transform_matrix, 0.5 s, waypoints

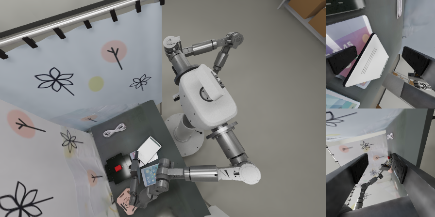R 58 -193 212, 99 8 -14, -15 18 -97, 45. L 505 75 69, -31 -74 -59, -24 -54 81, 94. Camera 346 200 1302, -14 -31 -94, -90 43 0
right matrix: 0.052 -0.150 0.987 0.058 -0.980 0.181 0.079 -0.193 -0.191 -0.972 -0.138 0.212; gripper: 0.045
left matrix: 0.919 -0.242 -0.311 0.505 -0.394 -0.541 -0.743 0.075 0.011 0.806 -0.592 0.069; gripper: 0.094

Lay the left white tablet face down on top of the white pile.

right matrix: 0.052 -0.151 0.987 0.058 -0.981 0.179 0.079 -0.193 -0.189 -0.972 -0.138 0.212
left matrix: 0.921 -0.234 -0.311 0.525 -0.389 -0.548 -0.741 0.128 0.003 0.803 -0.596 0.112; gripper: 0.093
